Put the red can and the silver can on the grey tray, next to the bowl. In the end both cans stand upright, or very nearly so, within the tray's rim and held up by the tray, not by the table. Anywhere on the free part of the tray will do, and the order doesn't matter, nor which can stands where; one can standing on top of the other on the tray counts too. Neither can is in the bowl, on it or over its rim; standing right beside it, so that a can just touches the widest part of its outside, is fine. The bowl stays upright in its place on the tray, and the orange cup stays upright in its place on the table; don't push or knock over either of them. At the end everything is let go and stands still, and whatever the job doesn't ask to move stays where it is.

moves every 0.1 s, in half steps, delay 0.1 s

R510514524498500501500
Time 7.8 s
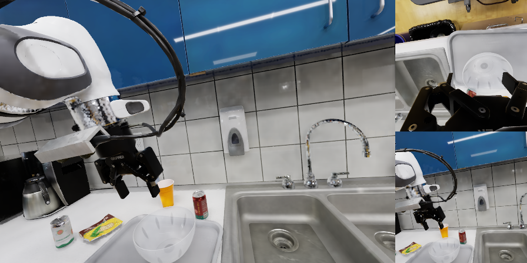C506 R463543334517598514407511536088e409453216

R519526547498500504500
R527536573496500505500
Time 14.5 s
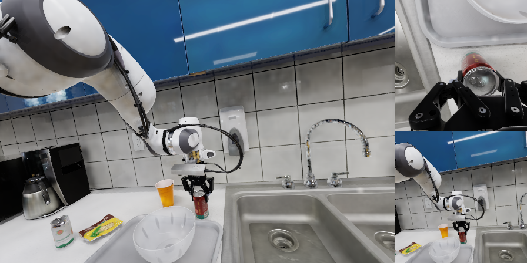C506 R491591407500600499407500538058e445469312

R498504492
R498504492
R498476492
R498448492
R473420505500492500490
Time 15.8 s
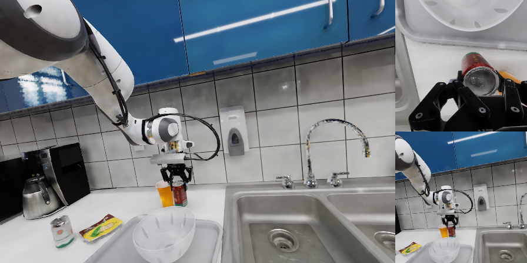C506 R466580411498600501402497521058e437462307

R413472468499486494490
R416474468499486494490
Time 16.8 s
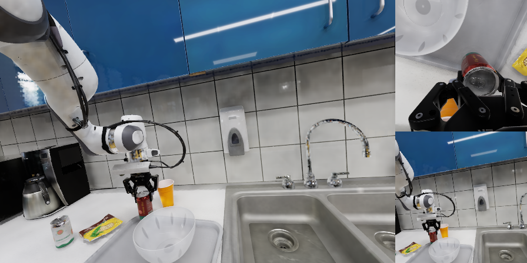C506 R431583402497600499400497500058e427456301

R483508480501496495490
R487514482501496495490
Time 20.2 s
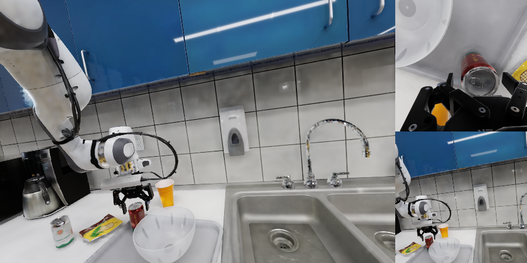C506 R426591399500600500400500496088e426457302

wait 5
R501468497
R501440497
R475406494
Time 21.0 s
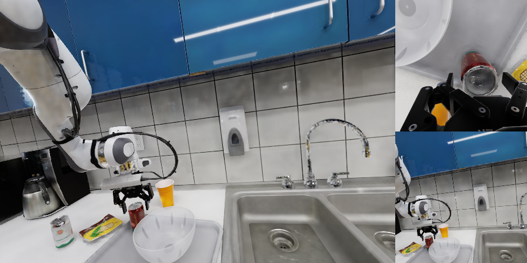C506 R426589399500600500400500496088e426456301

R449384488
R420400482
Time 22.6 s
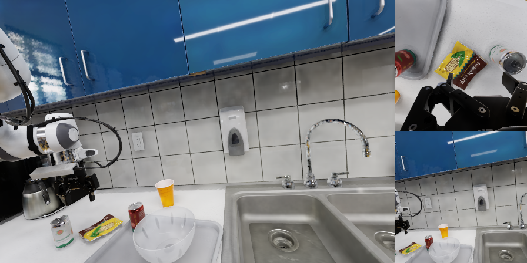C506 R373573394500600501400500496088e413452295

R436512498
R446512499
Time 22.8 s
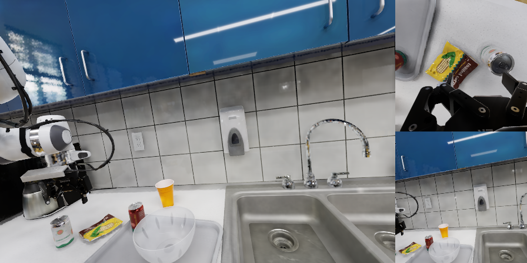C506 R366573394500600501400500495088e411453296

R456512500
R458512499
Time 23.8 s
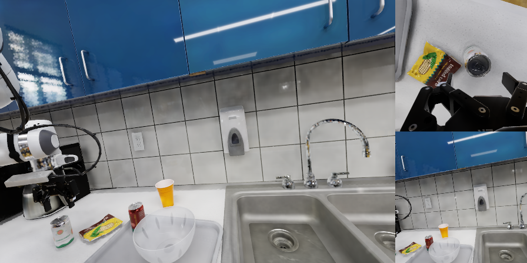C506 R355576394500600501400500496088e407456299

R492506498
R496504498
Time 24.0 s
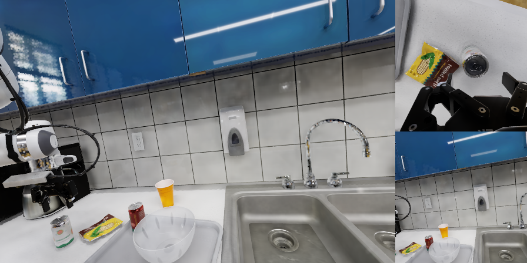C506 R354576394500600501400500496088e407457300

R496504498
R498504497
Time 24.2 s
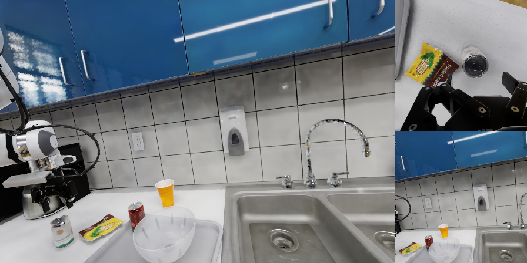C506 R354576394500600501400500496088e407457300

R496502498
hold
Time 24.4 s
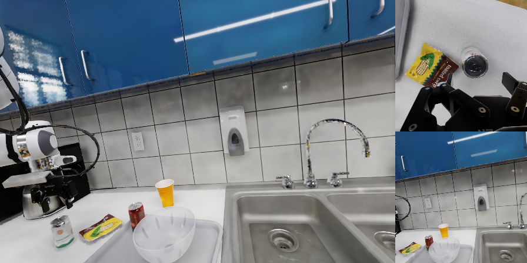C506 R354576393500600500400500496088e407457300

hold
hold
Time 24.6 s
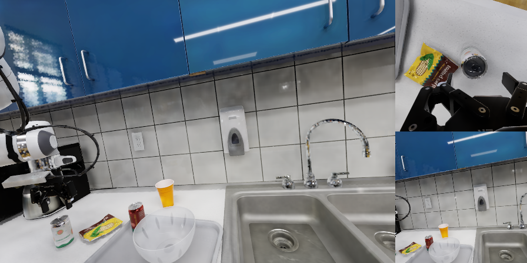C506 R353576393500600500400500496088e407457300

hold
hold
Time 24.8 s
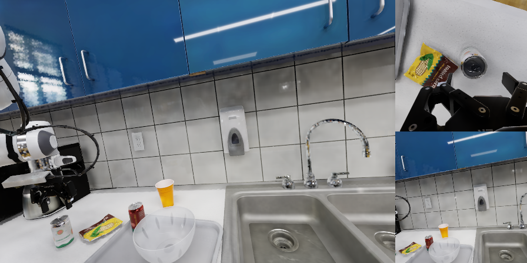C506 R353576393500600500400500496088e407457301

hold
hold
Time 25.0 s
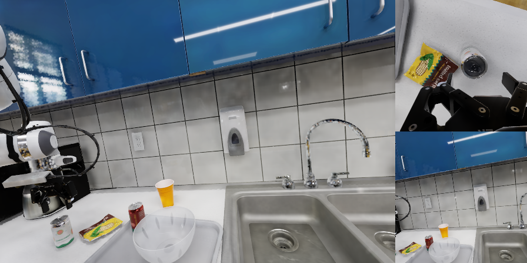C506 R354576394500600500400500496088e407457301

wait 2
R502526499
R501546497
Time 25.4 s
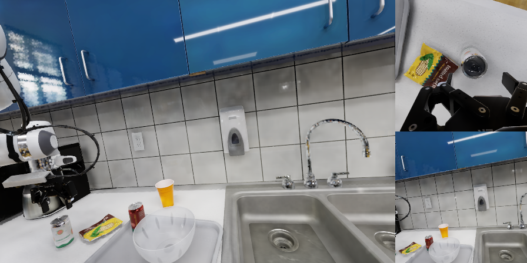C506 R354576394500600499400500496088e407457301

R501560497
R498562501
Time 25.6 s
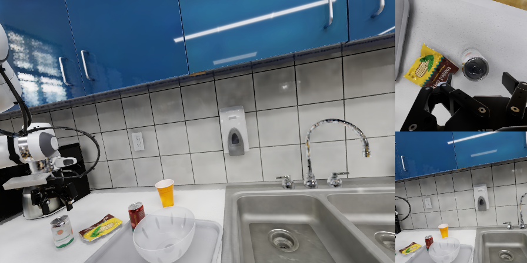C506 R354580393501600498400501495088e406459302

R498554504
R498544504
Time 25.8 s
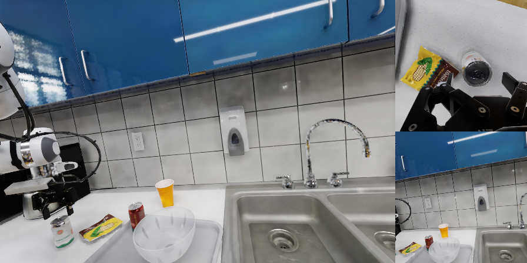C506 R354585393501600497400501495088e406460304

R499530503507500503500
R500522504507500503500
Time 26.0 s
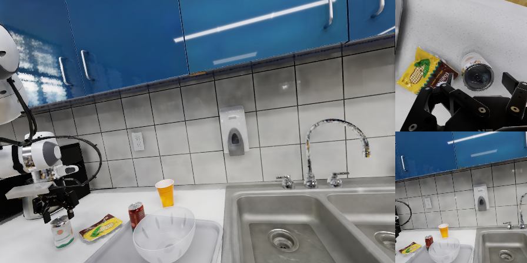C506 R354587393501600497400501495088e406461306

R502520503505500501500
R504522502
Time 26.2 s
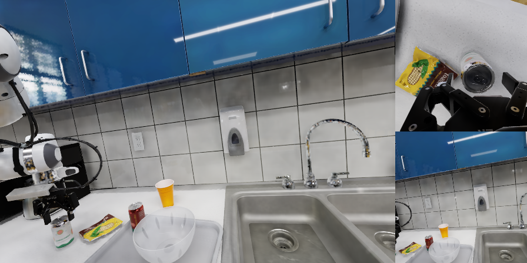C506 R353588393501600497400501495088e406462306

R502524503505500501500
R502520503505500501500
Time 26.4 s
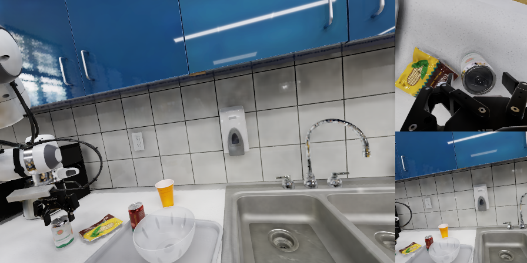C506 R354590393501600497400501495088e405462307

R502516503505502501500
R502512503505502501500
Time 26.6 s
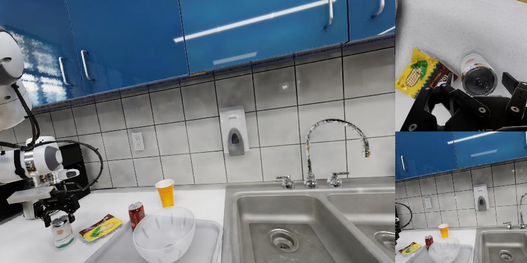C506 R354591393501600497400501495088e405463307

R500508504507500503500
R500508504507500503460
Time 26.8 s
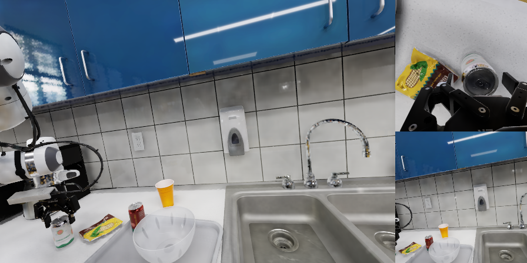C506 R354591393501600497400501495088e405463307

R502508503505500501460
R501506502505500501460
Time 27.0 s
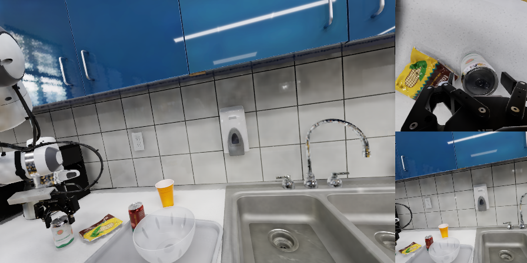C506 R354591393501600497400501495074e405463308

R501506502505500501460
R501506502505500501460
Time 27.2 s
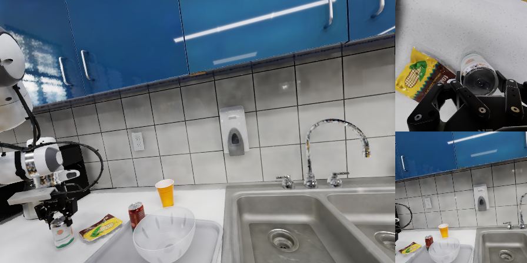C506 R353591393501600497400501495058e405463308

R503506501505500501460
R503506498504500500460
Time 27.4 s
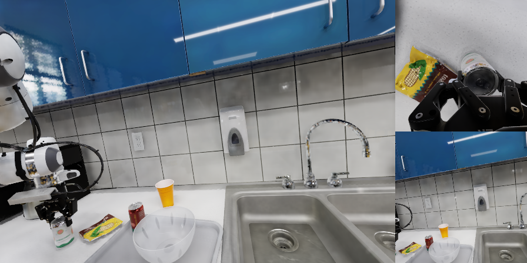C506 R353591394500600498400500495058e405463308

R502506496503500501460
R502506496
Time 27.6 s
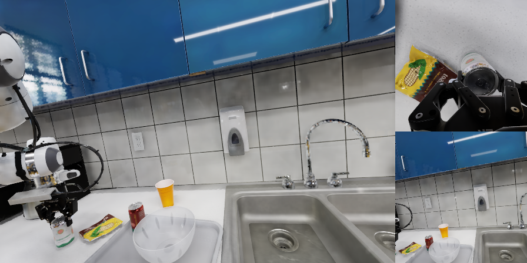C506 R353591394500600499400500495058e405463307

R503506493
R503506493
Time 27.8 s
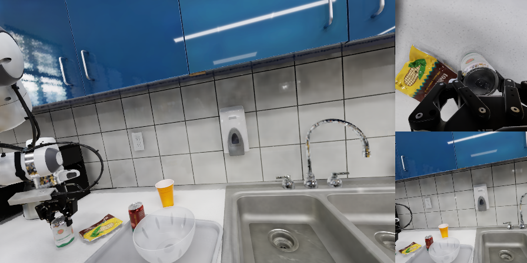C506 R353591394500600499400500495058e405463307

R503506493
R503506493
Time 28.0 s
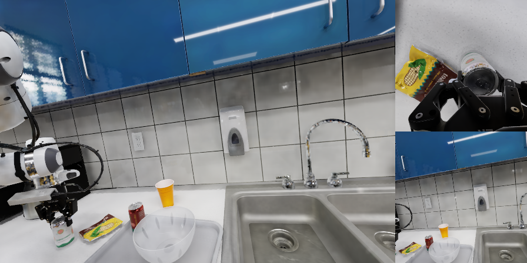C506 R353591394500600500400500495058e405463307

R504506495
R502476496
R501448495
R527418482500508500490
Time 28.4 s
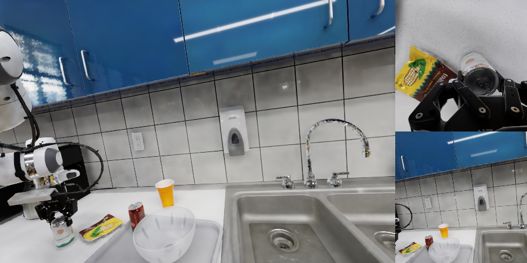C506 R353591394500600500400500495058e405462307

R551392468500514500490
R575402451497516499490
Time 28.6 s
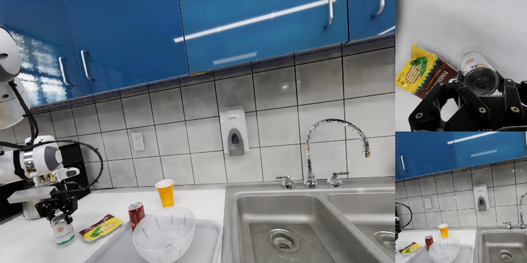C506 R355587394500600501400500497058e406460304

R591420437497516499490
R595444429496516500490
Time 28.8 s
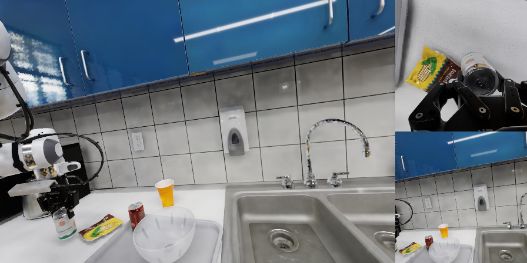C506 R361581392500600502400500501058e409456299

R594462428496514500490
R589470431497512502490
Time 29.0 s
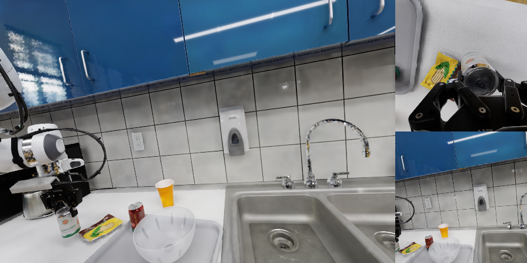C506 R369579387502600501400501506058e411453294

R585472436498512504490
R584474441500510504490
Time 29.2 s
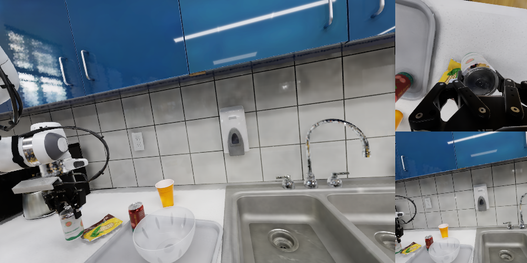C506 R376579383502600499401502510058e413450290

R583474444500510504490
R581474445502510503490
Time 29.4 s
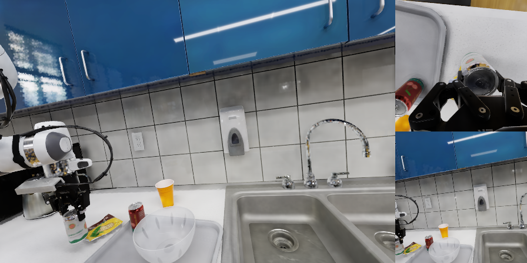C506 R382579379502600499401502513058e414448287

R581476445502510503490
R580478446503510505490
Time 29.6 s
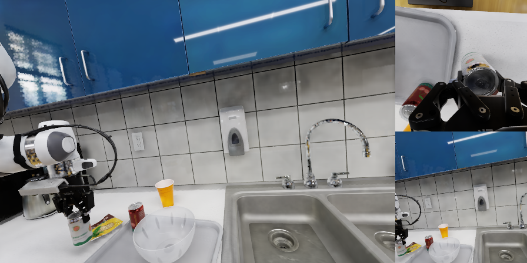C506 R389579376502600499401503517058e416447283

R580480446503510505490
R579486449503510505490
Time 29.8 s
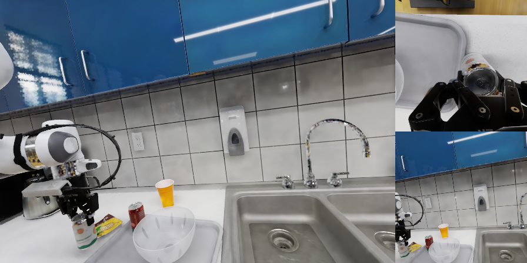C506 R395580372502600499402502520058e417445279

R579490449503510505490
R575494453503508505490
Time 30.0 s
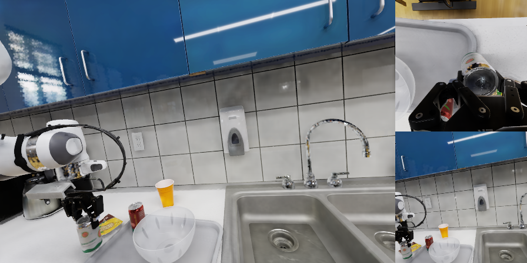C506 R402581368502600498403502524058e418445276

R551488468503504505490
R535500477504504502490
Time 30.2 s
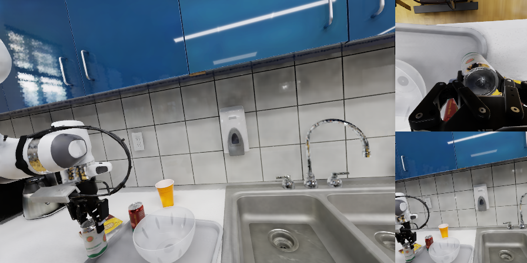C506 R408582365502600498403502526058e419444274

R521508485504504502490
R519516489
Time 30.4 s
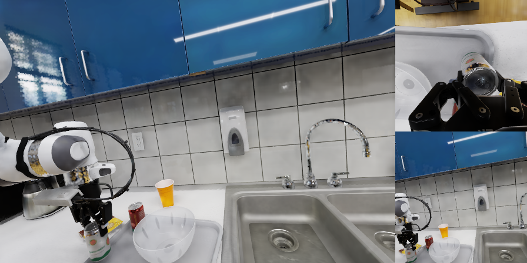C506 R410584363502600499404502527058e420444273

R518516492502504503490
R517514497
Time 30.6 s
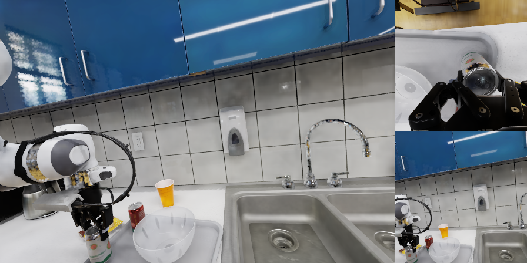C506 R411586361501600499404502528058e420444273

R514512504
R509508507
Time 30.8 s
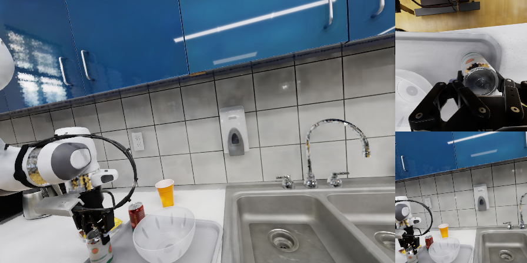C506 R413588360501600499404502530058e420444274

R506508510
R503508512
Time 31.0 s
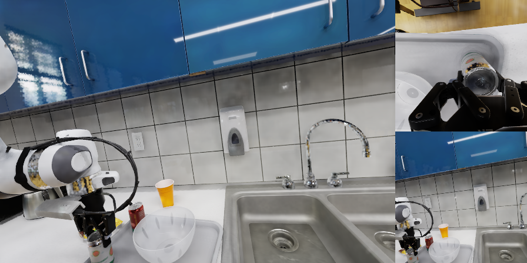C506 R413589360501600499405501530058e420444275

R501508513
R501508513
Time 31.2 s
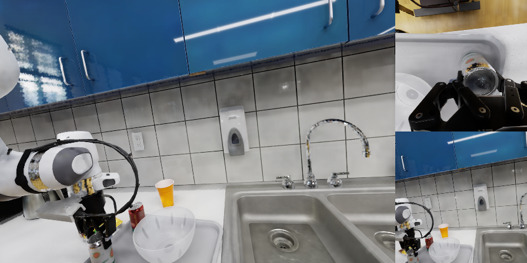C506 R413590360501600499405501530058e420444276

R500504512
R500504512
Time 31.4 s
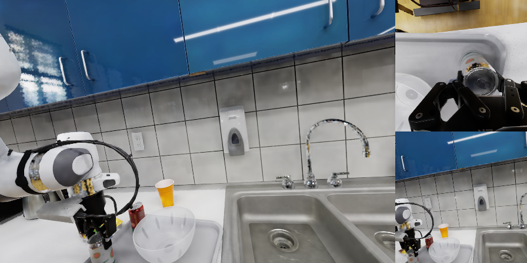C506 R413590360501600499405501530058e420444276

R502504511
R502504511
R502504511
R502504511
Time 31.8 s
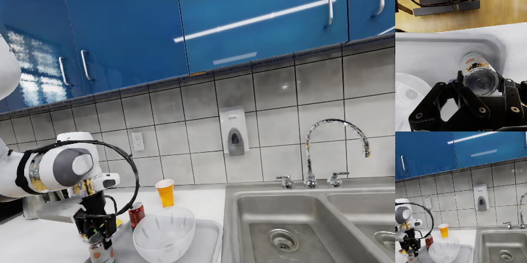C506 R413590360501600500405501530058e420444276

R501504509
R501504509
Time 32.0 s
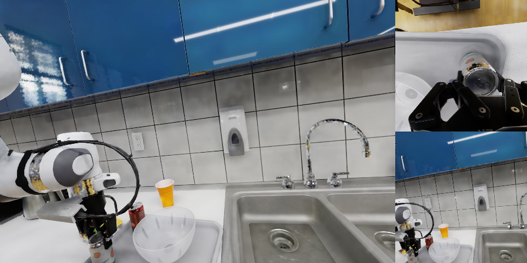C506 R413590360501600500404501529058e420444276

R500504507
R499504505
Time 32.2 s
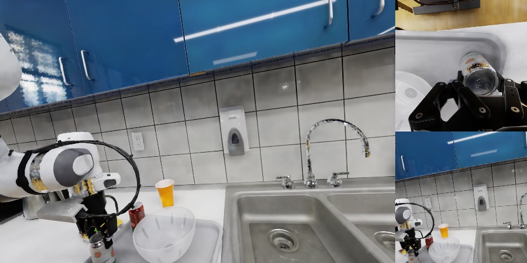C506 R414590361501600500404501529058e420444276

R497504507
R497502507
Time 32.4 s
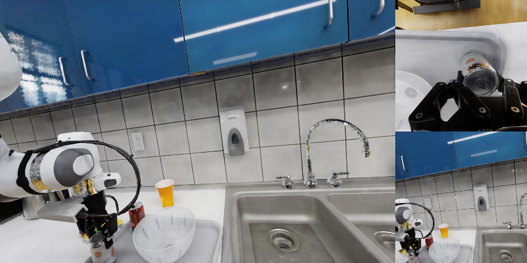C506 R414590361501600500404501529058e420444276

R497502507498502501530
R497502507498502501530
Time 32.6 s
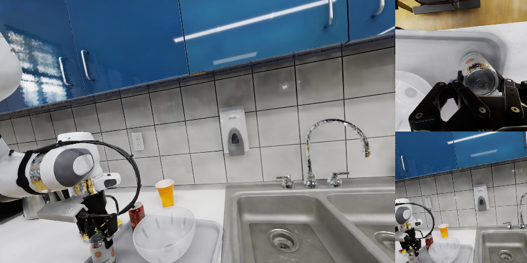C506 R414590361501600500404501529058e420445276

R497502507498502501530
R497500507498502501521
